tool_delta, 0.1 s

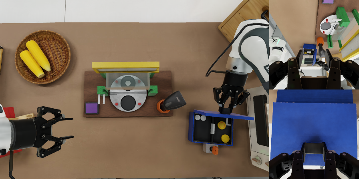R 368 722 10, -9 47 -88, 100 3 -9, 35. L -213 559 -50, 60 80 4, -6 0 100, 53. Camera 870, -1 99 13, 100 1 0

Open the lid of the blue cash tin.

R508497496498495500465 L500500500500500500501
